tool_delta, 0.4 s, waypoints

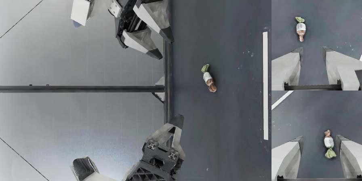R -456 128 48, 42 48 -77, -79 -21 -57, 42. L -388 139 -98, -41 52 75, 80 -19 57, 27. Camera 232, -98 17 -8, 17 99 0

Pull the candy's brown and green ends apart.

R474528514505492492499 L496493533508494494499
